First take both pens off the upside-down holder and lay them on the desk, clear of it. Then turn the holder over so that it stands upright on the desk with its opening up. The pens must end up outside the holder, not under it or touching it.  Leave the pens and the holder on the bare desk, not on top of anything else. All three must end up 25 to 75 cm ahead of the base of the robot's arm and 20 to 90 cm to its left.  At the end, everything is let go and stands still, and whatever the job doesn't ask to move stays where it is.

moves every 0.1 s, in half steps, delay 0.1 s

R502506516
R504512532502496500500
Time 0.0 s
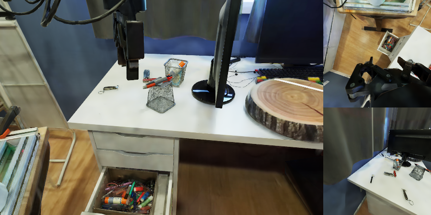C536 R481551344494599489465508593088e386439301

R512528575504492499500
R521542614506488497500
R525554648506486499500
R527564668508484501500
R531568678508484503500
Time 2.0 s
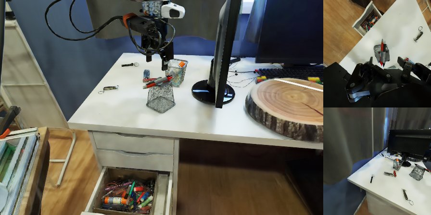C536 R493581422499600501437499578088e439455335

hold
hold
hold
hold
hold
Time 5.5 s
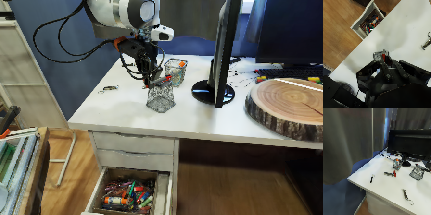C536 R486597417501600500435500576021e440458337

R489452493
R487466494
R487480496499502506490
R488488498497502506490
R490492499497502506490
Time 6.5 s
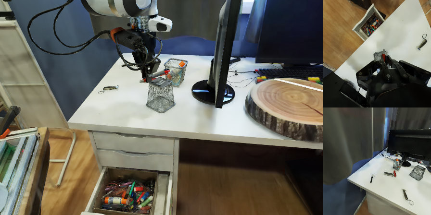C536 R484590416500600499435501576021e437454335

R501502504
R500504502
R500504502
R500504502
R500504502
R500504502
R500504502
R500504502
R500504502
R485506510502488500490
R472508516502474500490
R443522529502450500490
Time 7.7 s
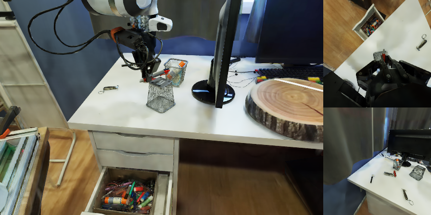C536 R484590416500600499433500575021e437454335

R422536538502430500490
R420568538502426498490
R428596533501430496490
R439618530503438496490
R445628529505442495490
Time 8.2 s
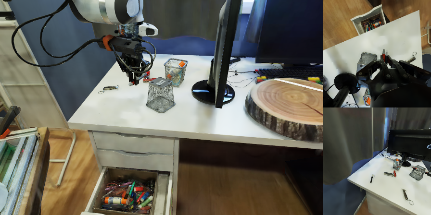C536 R468601423498600498408499540021e439459341

R455624528505448495490
R465614529505454495490
R483590526505468495490
R499570522505480495490
R508546517505490493490
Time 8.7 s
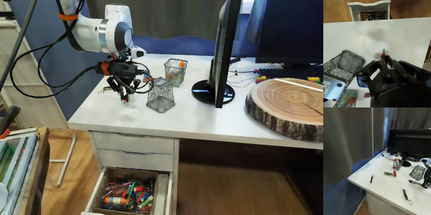C536 R460619425497600497402498518021e444469349

R514530514505494493490
R512516513505494493490
R509508511505496493490
R507504511505496493490
R507502509505496493490
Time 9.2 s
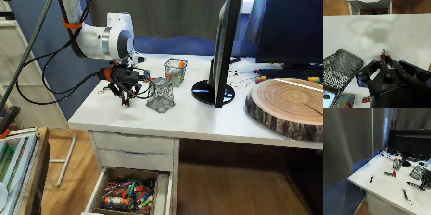C536 R461624426497600497401498516021e446473352

R505502507505496493519
R505502507505496493519
R502502504503496496519
R500502502504500498511
hold
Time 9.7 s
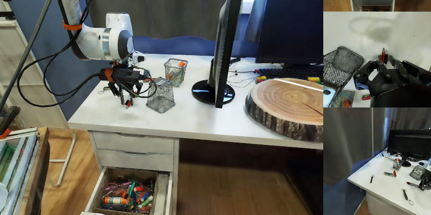C536 R461624427500600499401500514039e445473352

R498502496
R497500494
R497500494
R498498496
hold
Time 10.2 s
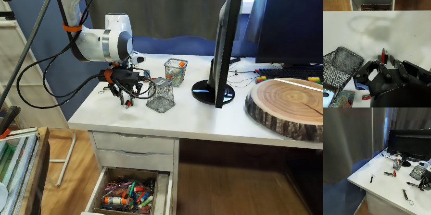C536 R461625427500600500401500514040e445473352

hold
R502496500
R502496500
R502496500
R502496500
R502496500
R502496500
R502496500
R502496500
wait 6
R498474498498496498500
R498446496
R505402493495470478540
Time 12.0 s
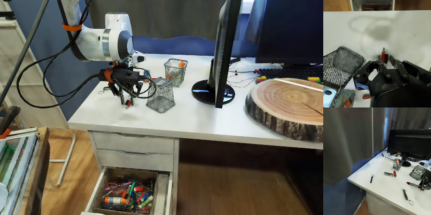C536 R462623427501600501401500515040e444471352

R512368484493446459540
R517350478486424441540
R519344471483414432536
R524366465477412426527
R529388462472414425517
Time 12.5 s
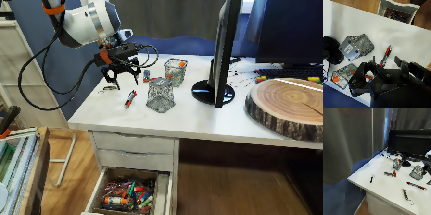C536 R465602428528596503407528476076e432459346

R537426461466418424508
R542454464462422422500
R545476470460422422500
R543486476462422422500
R540492483464420424500
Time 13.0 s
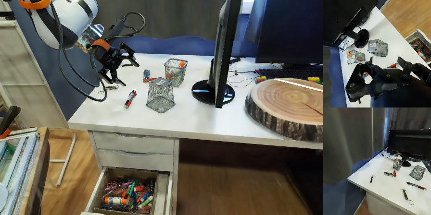C536 R473590420568573511457552426088e420451342

R535496488466418424500
R531502492468416425500
R528508494468414425500
R524512495471414427500
R522514495471416429500
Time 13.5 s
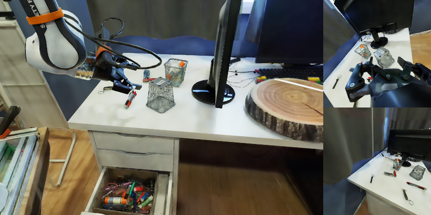C536 R481588416581537546534534412088e419454346

R522518495476426435500
R522520495480434436500
R518518500485452449500
R511520505491464459500
R496514517495476474500e426558584
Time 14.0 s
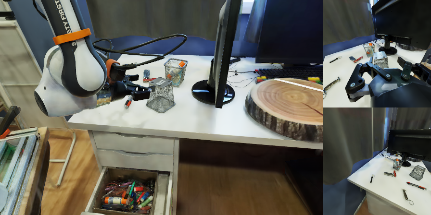C536 R487590411569519570571505430088e421460354

R489510526500482484500e441544560
R491508523501488490500
R502504518501494492500
R512502513501498494500
R512500513503498496500
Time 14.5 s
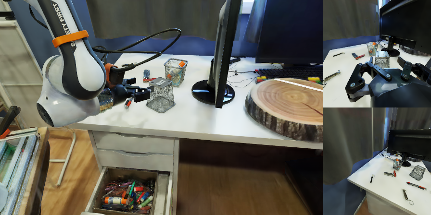C536 R485591413565516575576500435088e414464361

R507502511
R503506510
R499506506
R499504504
hold
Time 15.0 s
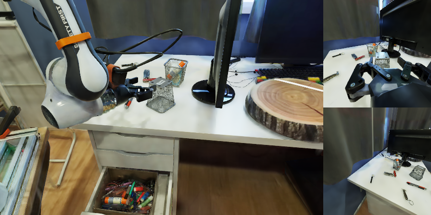C536 R486592414564514576576500435088e413466363

hold
R502496498
R501496496
R500496498
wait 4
R502502502
R505506505
R512520517500502500500e479528527
R521532525e473544540
R529546535498504500500
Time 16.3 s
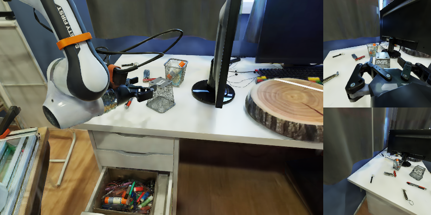C536 R486592415564513576576501436088e413467364

R533560540496506501500
R537566540496506501500e471578558
R541566539496506501500e469582556
R539564537
R537564538
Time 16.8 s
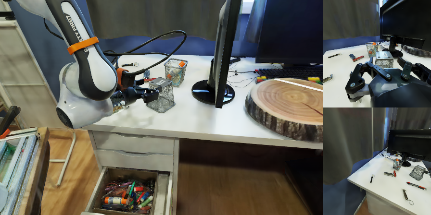C536 R491597421564513575576501435088e410475370

R539558535
R541552533e473572540
R538542527496506501500e466564535
R531534522
R516530516
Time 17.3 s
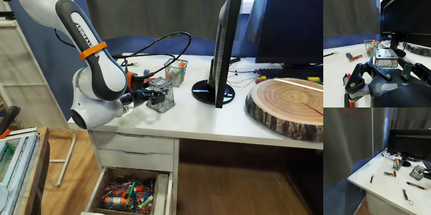C536 R497603428564513575576500435088e407484375

R511526507e478534517
R510522501e483526512
R510520497
R508518497
R508518497
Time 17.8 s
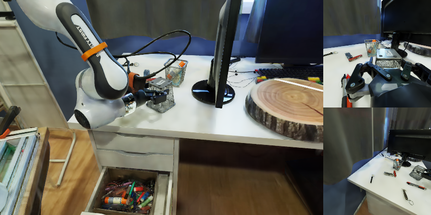C536 R498605429564513575576499435088e404488377

R506516499498504502460
R502510500500502502460
R502506500500500500460
R500504500500500500460
R500504498500500500460
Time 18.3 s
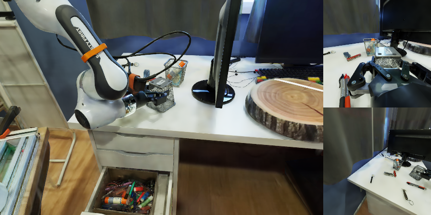C536 R499606429566514574575500434078e403489378

R500504498500500500460
R500504498
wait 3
R500490498
R500478498
R500466498
R498454498e464472488
R496454501e464472488
R492458501
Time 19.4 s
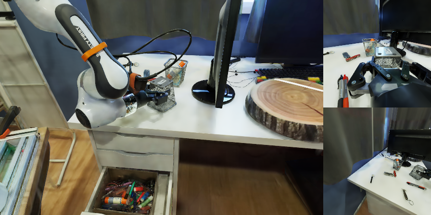C536 R500605429566514574575499433078e403489378

R490468499
R493474495
R497476494
R498476496
R496480499
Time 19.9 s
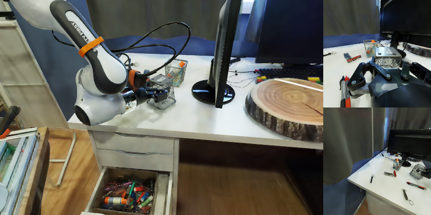C536 R499602429565514574575499434078e399488378

R496484501
R496490501
R498494500
hold
hold
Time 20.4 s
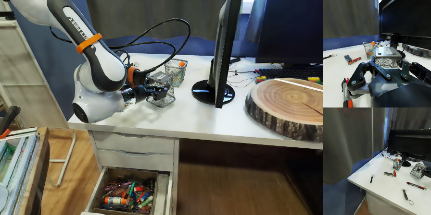C536 R499600429566514574575501433078e399486377

R500504502
R501504504
R501504504
R501504504
R501504504
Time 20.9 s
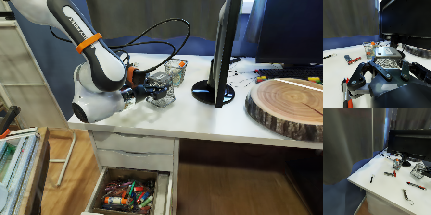C536 R499600429566514574575500433078e399486376

R501504504
R501504504
R500500500493496491490
R501498496487492479490
R504488483472482453490e442554518
R504478471461474428490e414586525
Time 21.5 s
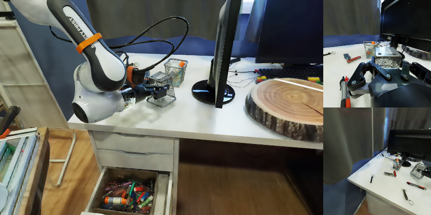C536 R499600429566514574575492435078e398487377

R501472464450466406490
R497472460442460394490
R499474458441460385490
R503474457442462380490e388696506
R505478459448464376490e407708496
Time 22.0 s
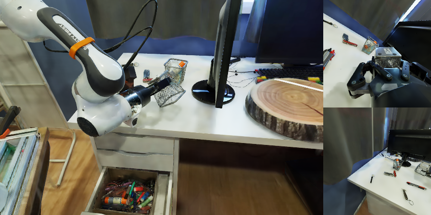C536 R500596421556506582563433462078e385502380

R501480464450464373490
R500488466451464371490
R501494464455466369490e492678481
R502500467457470368490e513656478
R504508471459474368490
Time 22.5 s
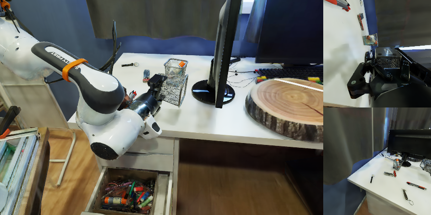C536 R501594413542498591499400498078e376530379

R505522477463480368490
R502532482465484367490e560576492
R500544486467488367490e573548503
R504546487471492367490
R507550491473496370490
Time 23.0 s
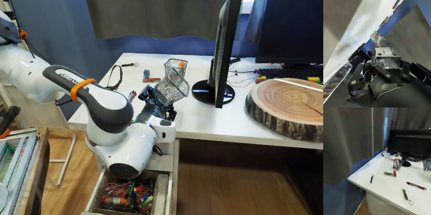C536 R501599408529495596426436519078e382545377

R503556496474498374490e580514508
R500562498482496406490e575512507
R500564498490496435490
R502552498497498464490
R500544498499496480490e561498504
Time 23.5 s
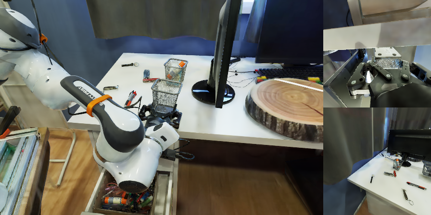C536 R502610408525493597403494525078e393547379

R498532498501496490490e555492505
R499520496501496494490
R503506496503500496490
hold
R496494499
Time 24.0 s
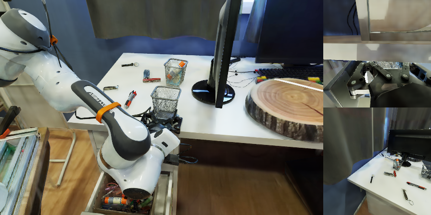C536 R502616407523494597403500523078e399547379

R496494499
R496494499
R498496496
R499496496
R501496496
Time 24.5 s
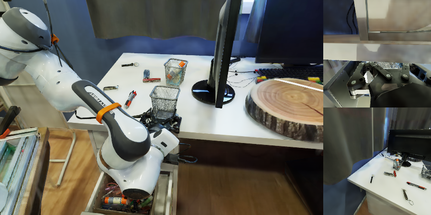C536 R501615408523492597403500523078e400547379

hold
hold
hold
hold
hold
R498502500500498500514
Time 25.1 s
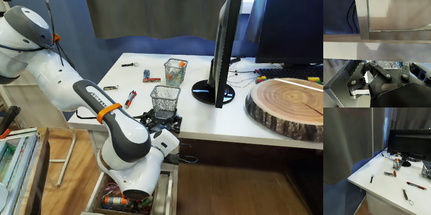C536 R502615407523491597403500524078e401546379

R498502500500498500511
R498502500500498500511
R500502498500500500505
hold
hold
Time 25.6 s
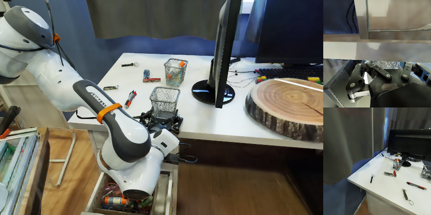C536 R501615407523491597403500523088e401546379

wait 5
R499502492
R498502486
R494502470
R490500457e522498499
R487496443e526500499
R486494435
R486482435
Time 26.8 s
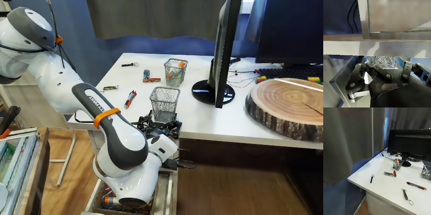C536 R500615400524491597403500524088e403546379

R484472438
R485468449
R487470461
R491476477e508488503
R495482491e506488503
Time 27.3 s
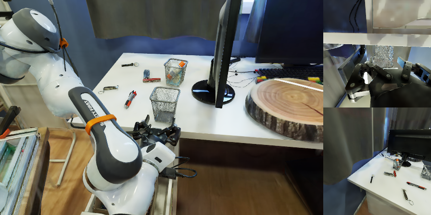C536 R498612390523492597403502523088e405547379

R500486498
R500490502
R500490502
R500490502
R502490502
R502492502
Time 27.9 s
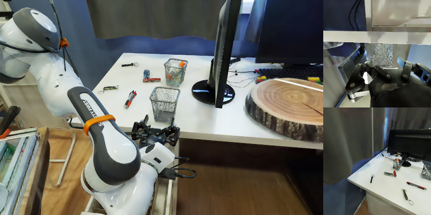C536 R497611390523491597403501523088e406546379

R502496500
hold
hold
hold
hold
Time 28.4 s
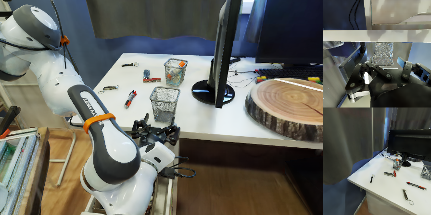C536 R498610390524491597403500524088e406545380

hold
hold
hold
hold
hold
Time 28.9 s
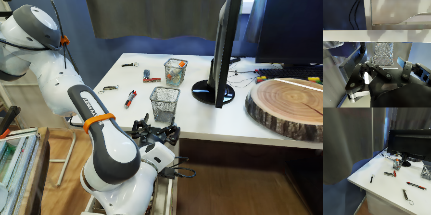C536 R498610390524491597403500524088e406545380

hold
hold
hold
hold
hold
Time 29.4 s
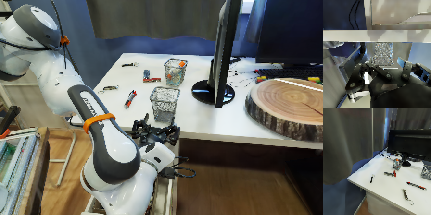C536 R498610390524491597403500524088e406545380

done
